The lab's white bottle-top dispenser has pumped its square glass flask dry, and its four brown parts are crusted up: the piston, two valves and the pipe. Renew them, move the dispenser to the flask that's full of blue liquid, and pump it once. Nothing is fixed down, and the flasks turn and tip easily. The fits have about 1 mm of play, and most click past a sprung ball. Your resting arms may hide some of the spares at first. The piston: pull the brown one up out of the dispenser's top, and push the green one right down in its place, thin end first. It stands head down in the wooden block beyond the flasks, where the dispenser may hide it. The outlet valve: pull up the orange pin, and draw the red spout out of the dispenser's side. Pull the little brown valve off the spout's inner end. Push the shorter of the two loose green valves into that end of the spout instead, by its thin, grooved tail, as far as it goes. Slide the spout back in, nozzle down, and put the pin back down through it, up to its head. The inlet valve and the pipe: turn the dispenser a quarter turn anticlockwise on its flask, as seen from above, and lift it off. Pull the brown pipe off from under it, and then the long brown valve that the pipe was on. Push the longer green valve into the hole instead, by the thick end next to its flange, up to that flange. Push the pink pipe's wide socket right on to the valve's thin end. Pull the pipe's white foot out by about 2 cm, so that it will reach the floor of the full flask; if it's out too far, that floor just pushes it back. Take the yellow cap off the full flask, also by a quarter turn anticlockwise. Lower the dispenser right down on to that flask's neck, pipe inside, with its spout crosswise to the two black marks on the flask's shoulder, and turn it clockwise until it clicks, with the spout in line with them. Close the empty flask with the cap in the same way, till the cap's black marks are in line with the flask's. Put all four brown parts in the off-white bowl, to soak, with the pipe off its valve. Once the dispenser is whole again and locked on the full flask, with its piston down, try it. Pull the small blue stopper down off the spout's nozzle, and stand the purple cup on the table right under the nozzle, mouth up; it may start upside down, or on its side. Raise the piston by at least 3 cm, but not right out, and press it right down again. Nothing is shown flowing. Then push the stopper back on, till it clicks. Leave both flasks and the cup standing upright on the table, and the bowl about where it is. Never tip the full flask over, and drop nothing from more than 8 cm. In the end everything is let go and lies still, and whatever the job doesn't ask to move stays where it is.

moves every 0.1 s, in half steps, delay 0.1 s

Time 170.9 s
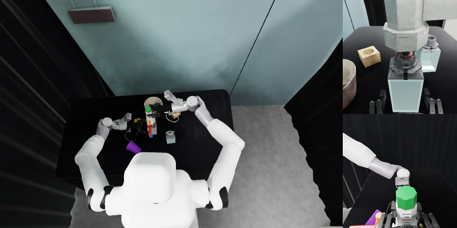C561 R467759395403521493493502600035e575731333 L464810395595529507507501400071e398746324

R496446502505500508490
R496450502505500508490
R496454504502500506490
R494460502
R494466502504498506490
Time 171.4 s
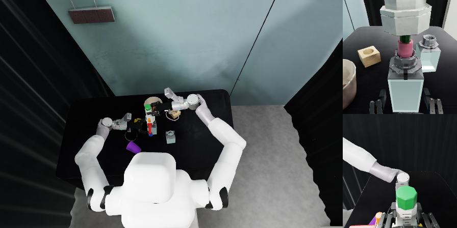C561 R467754395402520493493503600035e576730333 L464810395595529507507501400071e398746324

R494472502504498506490
R494472504504500506490
R494472502504500506490
R494474500504500506490
R496482500
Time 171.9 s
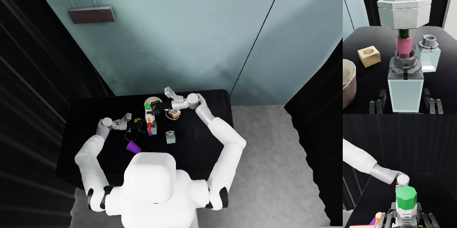C561 R467752395402519493493501600035e576729334 L464810395595529507507501400071e398746324

R498490500
R500492502
R500496500
hold
hold
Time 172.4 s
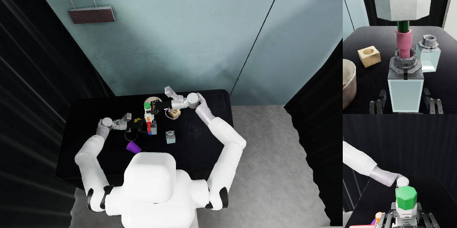C561 R467750395402518493493500600035e576729333 L464810395595529507507501400071e397746324

hold
R506504500500504500490 L506500498
R512508499500510502490 L512500495
R512514497498508502490 L510502493
R506518496 L504502496
R500520498
R500522500
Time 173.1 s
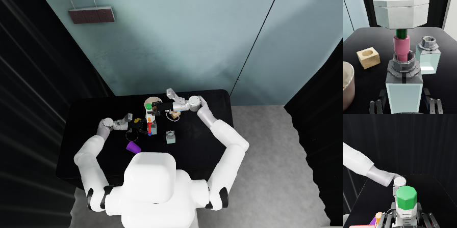C561 R468752395401517498498501600035e579730331 L466810394596529507507501400071e397746324

R498526500
R498528498
R498530496
R498534496
R498534496
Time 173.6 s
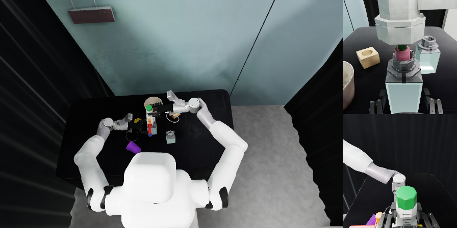C561 R468758396401516498498500600035e578733331 L466810394595529507507501400071e397746324

R498534496
R498530496
R498528496 Le505492508
R498524496 Le505492508
R498520498
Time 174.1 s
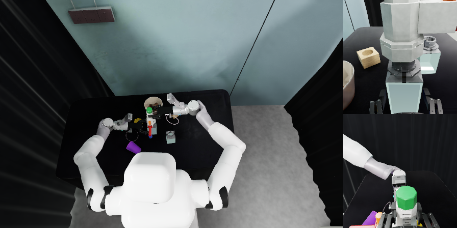C561 R468764395401517498498501600035e576735331 L466811394595529507507500400071e397745324

R500520498
R500520496
R498522496
R498526496
R500530498
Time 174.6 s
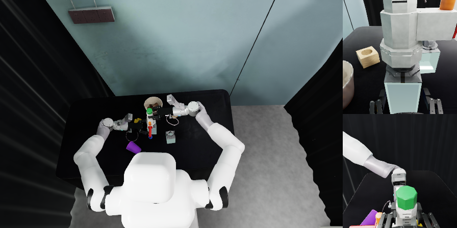C561 R468766395401516498498500600035e575736331 L466811394595529507507500400071e397745324

R500528498
R498516498
R500510498
R500506498
R500506498
